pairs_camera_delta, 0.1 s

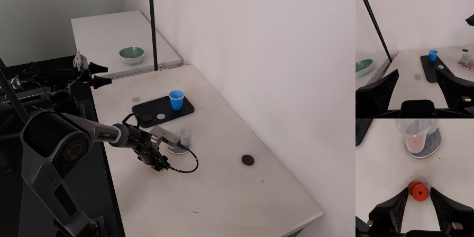R -76 160 812, 19 48 86, 82 41 -41, 53. L -312 -186 978, 89 -7 45, 39 64 -67, 94. Camera 702, 0 -73 -69

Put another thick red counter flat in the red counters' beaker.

R: position x=+0 y=+4 z=+1 rotation rx=-0.9 ry=-0.1 rz=+0.1 grip=+1 | L: position x=+0 y=+0 z=+0 rotation rx=-0.1 ry=+0.0 rz=+0.0
